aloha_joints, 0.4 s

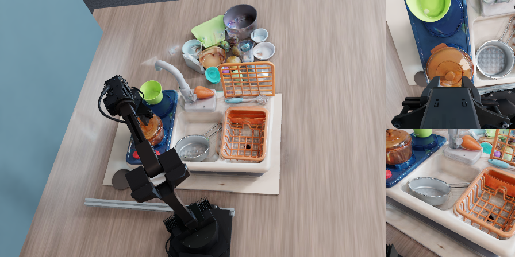R joints 34 -3 9 -2 84 44, 240 149 224, 2 2 -100, -18 -98 -2, 32. Camera -206 -242 976, 47 27 -84, 12 -96 -25
[0.585, -0.055, 0.157, -0.028, 1.459, 0.764, 0.58]

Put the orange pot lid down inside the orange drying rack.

[0.583, -0.044, 0.169, -0.028, 1.448, 0.765, 0.56]
